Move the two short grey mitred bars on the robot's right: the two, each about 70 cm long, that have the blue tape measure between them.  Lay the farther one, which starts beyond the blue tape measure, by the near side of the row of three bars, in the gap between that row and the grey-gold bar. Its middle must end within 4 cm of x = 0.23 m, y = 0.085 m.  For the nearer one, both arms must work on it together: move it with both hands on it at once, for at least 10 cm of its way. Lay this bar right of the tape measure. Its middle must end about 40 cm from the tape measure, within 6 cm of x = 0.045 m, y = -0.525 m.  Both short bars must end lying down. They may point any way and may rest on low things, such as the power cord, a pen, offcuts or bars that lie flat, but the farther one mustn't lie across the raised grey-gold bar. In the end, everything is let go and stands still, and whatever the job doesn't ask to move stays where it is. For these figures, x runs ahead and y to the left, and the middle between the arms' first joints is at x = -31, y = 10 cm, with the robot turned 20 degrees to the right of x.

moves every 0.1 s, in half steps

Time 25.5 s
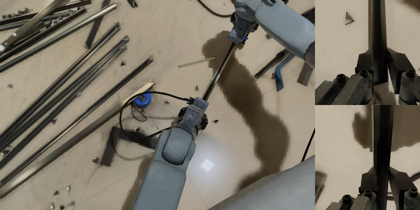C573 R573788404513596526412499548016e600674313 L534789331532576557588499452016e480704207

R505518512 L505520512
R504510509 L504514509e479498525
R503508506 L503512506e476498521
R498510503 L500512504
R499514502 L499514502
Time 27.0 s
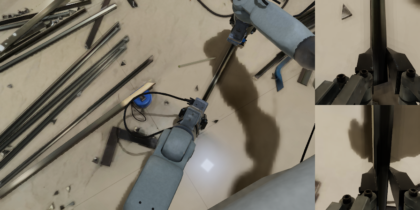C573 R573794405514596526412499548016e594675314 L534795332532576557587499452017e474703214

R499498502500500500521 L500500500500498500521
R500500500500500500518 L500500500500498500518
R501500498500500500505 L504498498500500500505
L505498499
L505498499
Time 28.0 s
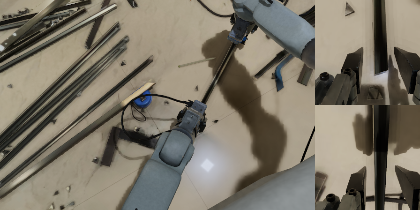C573 R573789404515596525412501548035e599674313 L533792330531576557587500452036e472703210

R481410477 L475424447e433492441
R476402474 L476414445
R480440486 L493442468
R486482496 L505476491
R499502495 L503496499
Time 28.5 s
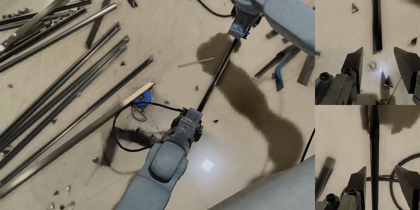C573 R570772400514596526412500548035e610670311 L527779320531576557587500452036e461702199

R500502496
hold
hold
hold
hold
hold
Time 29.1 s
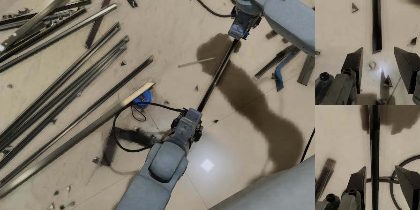C573 R570773399513596526412499548035e610670311 L527779320531576557588500452036e461702199

hold
hold
hold
hold
hold
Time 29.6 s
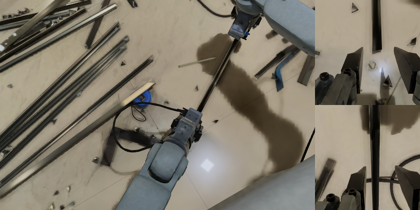C573 R570773399513596526412499548035e610670311 L527779320531576557588500452036e461702199

hold
hold
hold
hold
hold
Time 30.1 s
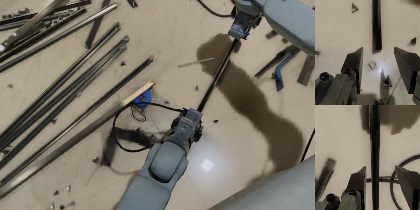C573 R570773399513596526412499548035e610670311 L527779320531576557588500452036e461702199

done
